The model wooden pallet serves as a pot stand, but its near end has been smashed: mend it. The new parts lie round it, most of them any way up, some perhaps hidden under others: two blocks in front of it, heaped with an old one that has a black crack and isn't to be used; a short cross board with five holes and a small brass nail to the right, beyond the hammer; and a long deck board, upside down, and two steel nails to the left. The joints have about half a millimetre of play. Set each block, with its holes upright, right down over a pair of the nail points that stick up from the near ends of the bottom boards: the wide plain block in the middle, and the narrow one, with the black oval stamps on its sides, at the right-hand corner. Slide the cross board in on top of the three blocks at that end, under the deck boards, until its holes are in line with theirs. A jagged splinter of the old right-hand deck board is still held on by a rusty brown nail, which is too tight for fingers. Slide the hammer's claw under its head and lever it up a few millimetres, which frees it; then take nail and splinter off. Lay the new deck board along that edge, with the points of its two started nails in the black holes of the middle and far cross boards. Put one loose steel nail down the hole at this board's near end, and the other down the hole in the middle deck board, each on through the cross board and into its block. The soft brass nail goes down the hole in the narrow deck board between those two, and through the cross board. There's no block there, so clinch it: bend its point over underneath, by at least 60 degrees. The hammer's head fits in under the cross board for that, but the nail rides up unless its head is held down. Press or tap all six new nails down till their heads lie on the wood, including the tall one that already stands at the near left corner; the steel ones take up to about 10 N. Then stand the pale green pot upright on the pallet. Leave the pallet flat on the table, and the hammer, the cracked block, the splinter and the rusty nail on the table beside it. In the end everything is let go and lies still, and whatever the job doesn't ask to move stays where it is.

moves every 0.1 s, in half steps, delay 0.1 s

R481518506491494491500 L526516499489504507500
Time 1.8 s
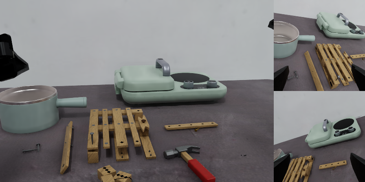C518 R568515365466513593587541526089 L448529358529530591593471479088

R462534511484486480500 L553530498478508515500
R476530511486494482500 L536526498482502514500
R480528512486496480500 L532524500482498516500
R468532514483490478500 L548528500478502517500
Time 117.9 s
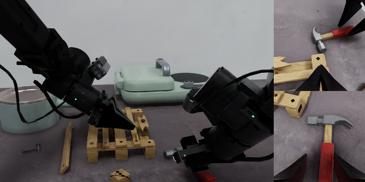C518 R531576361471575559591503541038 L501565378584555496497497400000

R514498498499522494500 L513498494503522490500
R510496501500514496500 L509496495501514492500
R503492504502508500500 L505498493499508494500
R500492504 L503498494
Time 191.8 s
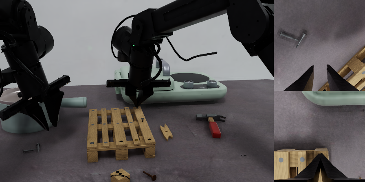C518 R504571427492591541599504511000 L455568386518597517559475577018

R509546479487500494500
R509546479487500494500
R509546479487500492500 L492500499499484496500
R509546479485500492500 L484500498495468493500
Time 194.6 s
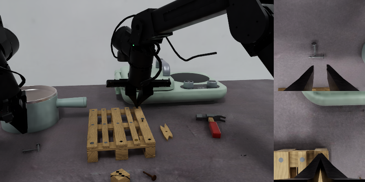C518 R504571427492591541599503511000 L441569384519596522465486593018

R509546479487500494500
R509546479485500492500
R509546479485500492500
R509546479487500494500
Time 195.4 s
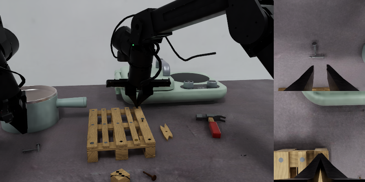C518 R504571427493592539599503511000 L441569384520596522465486593018

R505466493491500495500
R508470469
R512490437
R508498433
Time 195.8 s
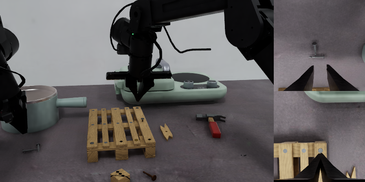C518 R505566424494594534599502511000 L441569384520596522465486593018

R503494440
R510496439
R510498437
R505510458
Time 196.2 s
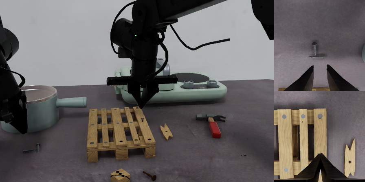C518 R507565408495595532599501512000 L441569384520596522465486593018

R505524478
R505522495
R502506502
R500506504
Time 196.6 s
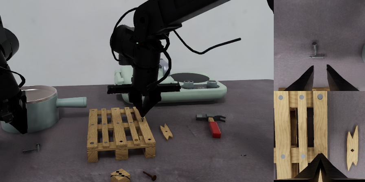C518 R507569403495595532599501512000 L441569384520596522465486593018

R501516504
R504522499
R507524493
R507522493
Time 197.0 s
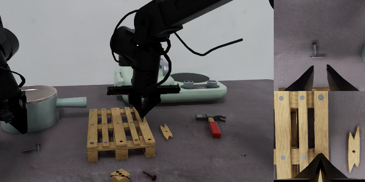C518 R507569403494594534599502512000 L441569384520596522465486593018

R507524491
R507528489
R510530487497502496500
R508528487495502495500
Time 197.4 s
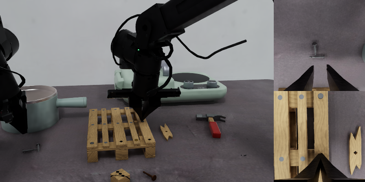C518 R507571403493593537599503511000 L441569384520596522465486593018

R510532485495500495500
R510536481493500495500
R511540479493500493500
R511540479491500493500
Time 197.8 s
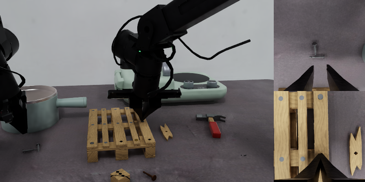C518 R507571403492592539599504511000 L441569384520596522465486593018

R511538479489500493500
R511538479487500494500
R511538479487500494500
R511538479487500494500
R511540479487500492500
R511538479487500492500
R511538479487500492500
R511538479487500492500
R511538479487500494500
R511538479487500494500
R511538479487500494500 L504520500491496495500
R511538479487500492500 L508536501483492492500
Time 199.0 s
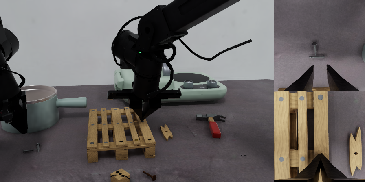C518 R507571403492591540599504511000 L441569384520596522465486593018

R511538479487500492500 L510538501481490492500
R511538479487500492500 L506528503491492495500
R511538479487500494500 L504522502496496498500
R511538479487500494500 L501518504
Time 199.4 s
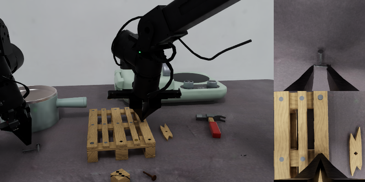C518 R507571403492591540599504511000 L442576383523597512461498592018

R511538479487500494500 L501516504
R511538479487500492500 L502512502500498498500
R511538479487500492500 L500512502
R511538479487500492500 L500514502
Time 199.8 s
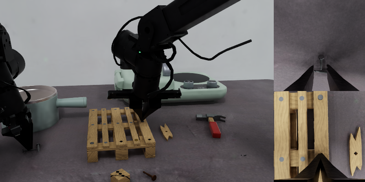C518 R507571403492591540599504511000 L443579383523597512460498592018

R511540479487500492500 L498512504
R511538479487500494500 L498508504
R511538479487500494500 L498506502
R511538479487500494500 L500504502
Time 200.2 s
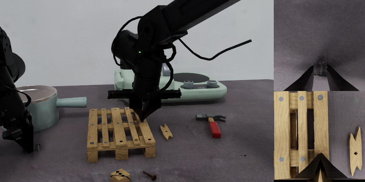C518 R507571403492591540599504511000 L443581384524596512460499592018

R511538479487500492500 L500504502
R511538479487500492500 L500504502
R511538479487500492500 L500504502
R511538479487500492500 L500504502500500502482
R511538479487500494500 L500504502500500502482
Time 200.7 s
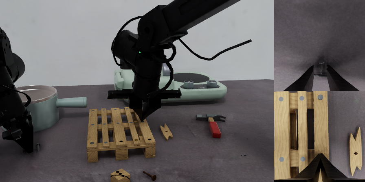C518 R507571403492591540599504511000 L443581384524596512460499592012

R511538479487500494500 L498504500500500502494
R511538479487500494500 L498504500
R511538479487500492500 L498504500
R511538479487500492500 L498504500
R511538479487500492500 L496504500
R511538479487500494500 L496504500
R511538479487500494500 L498504500
R511538479487500492500 L498504500
R511538479487500492500 L498504500
R511538479487500492500 L498504500
R511538479487500494500 L498504500
R511538479487500494500 L496504500
R508520487487500494500 L488498497
R503500494487500494500 L481490492
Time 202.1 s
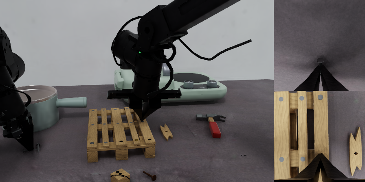C518 R507571403492591540599504511000 L443581384524596512460498592002

R507480495489500495514 L489468491502508500499
R512460497493500495508 L503444492508516501499
R540464505499500496540 L518450498514524500499
R566478508500500496538 L522468499514528498499
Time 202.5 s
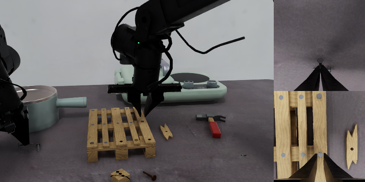C518 R507568402494594534599502511009 L441577383524596513463496593002

R571490509500500496525 L522482499513528496499
R569494509500500498540 L522484499515528496499
R569492509500498498536 L524482501516528498499
R567492510500498498522 L522482503516528498499
